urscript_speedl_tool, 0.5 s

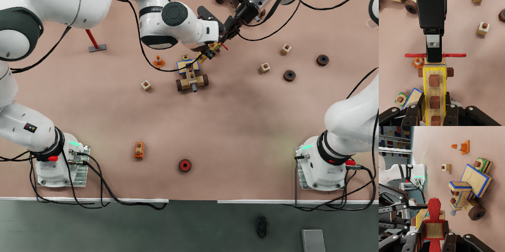R 118 930 662, -69 43 -59, 32 90 29, 31. L 62 931 614, 30 92 25, 65 0 -76, 31. Camera 1123, 0 95 31, 100 0 0

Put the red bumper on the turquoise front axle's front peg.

speedl(in_tool([0.005, 0.004, -0.017, -0.01, 0.03, 0.00]), a=5) # right
rq_move(126) # right
speedl(in_tool([-0.029, 0.002, 0.012, 0.00, -0.05, 0.00]), a=5) # left
rq_move(255) # left
